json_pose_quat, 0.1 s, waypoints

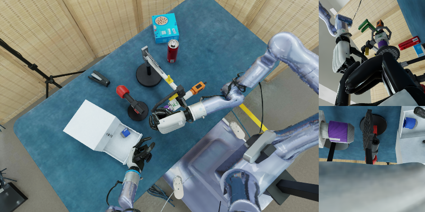R 396 158 227, 69 10 -72, -16 99 -1, 27, tips -23 94 112, -42 115 138, -31 76 72, -48 78 65, -63 79 55. L 325 234 148, 25 -93 28, 58 -9 -81, 47, tips 12 90 121, 31 126 141, 29 79 84, 44 75 72, 59 76 62. Camera 242 261 920, 22 -19 -96, -65 -76 0
{"right": {"position": [0.396, 0.158, 0.227], "rotation": [0.375, -0.075, 0.924, 0.026], "gripper": 0.027, "thumb": [-0.023, 0.094, 0.112], "index": [-0.042, 0.115, 0.138], "middle": [-0.031, 0.076, 0.072], "ring": [-0.048, 0.078, 0.065], "little": [-0.063, 0.079, 0.055]}, "left": {"position": [0.325, 0.234, 0.148], "rotation": [0.324, 0.089, 0.593, -0.732], "gripper": 0.047, "thumb": [0.012, 0.090, 0.121], "index": [0.031, 0.126, 0.141], "middle": [0.029, 0.079, 0.084], "ring": [0.044, 0.075, 0.072], "little": [0.059, 0.076, 0.062]}}

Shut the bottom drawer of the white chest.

{"right": {"position": [0.350, 0.139, 0.231], "rotation": [0.387, -0.144, 0.910, 0.014], "gripper": 0.036}, "left": {"rotation": [0.325, 0.088, 0.595, -0.730], "gripper": 0.054, "thumb": [0.012, 0.091, 0.120], "index": [0.031, 0.125, 0.141], "middle": [0.028, 0.079, 0.084]}}
